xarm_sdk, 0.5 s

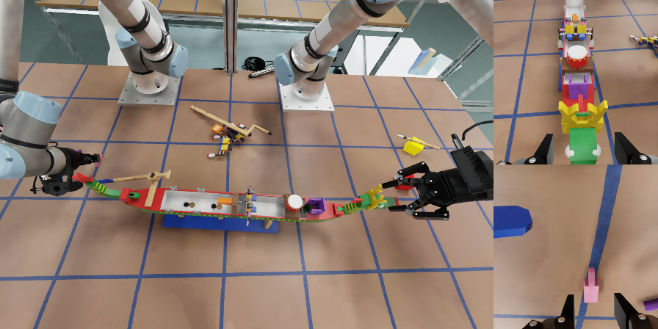R 422 -486 43, -53 -6 -84, 11 -99 0, 38. L 635 409 236, -5 -73 -68, -100 6 0, 57. Camera 816 17 706, -50 7 -86, 2 100 6
right.set_servo_cartesian([422.1, -486.4, 42.8, -179.8, 32.5, 6.6])
right.set_gripper_position(369)
left.set_servo_cartesian([634.7, 409.2, 236.2, 179.7, -47.1, -93.5])
left.set_gripper_position(548)

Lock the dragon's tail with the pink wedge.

right.set_servo_cartesian([407.5, -487.9, 20.9, -180.2, 29.3, 6.4])
left.set_servo_cartesian([634.7, 409.4, 236.0, 179.8, -47.1, -93.5])
